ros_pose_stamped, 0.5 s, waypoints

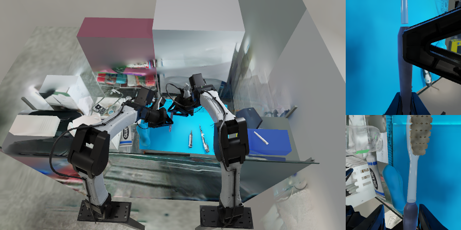R 431 -14 117, 6 71 -70, -1 -70 -71, 34. L 375 -3 106, 13 -70 -71, -4 -71 70, 10. Camera -99 -42 938, 53 3 -85, 4 -100 -1
right_pose: {position: {x: 0.4308, y: -0.0140, z: 0.1168}, orientation: {x: -0.922, y: 0.014, z: -0.025, w: 0.386}}
right_gripper: {position: 0.0338}
left_pose: {position: {x: 0.3752, y: -0.0034, z: 0.1055}, orientation: {x: 0.923, y: 0.009, z: 0.069, w: 0.378}}
left_gripper: {position: 0.0101}

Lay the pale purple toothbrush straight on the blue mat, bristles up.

right_pose: {position: {x: 0.4230, y: -0.0157, z: 0.1054}, orientation: {x: -0.924, y: 0.030, z: -0.007, w: 0.382}}
right_gripper: {position: 0.0339}
left_pose: {position: {x: 0.3747, y: -0.0038, z: 0.1055}, orientation: {x: 0.925, y: 0.009, z: 0.066, w: 0.374}}
left_gripper: {position: 0.0000}
